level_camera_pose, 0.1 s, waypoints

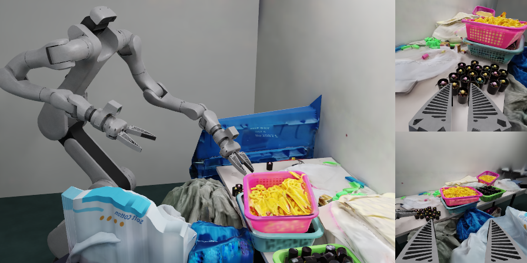R -198 623 1570, 88 36 -31, -33 -1 -94, 119. L 228 846 1794, 54 51 -68, -78 -1 -63, 38. Camera 907, 0 34 94, 100 0 0
R450656643588536469467499406119 L557711698554551432422499437038

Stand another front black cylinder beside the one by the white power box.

L557711698551550430420499441039
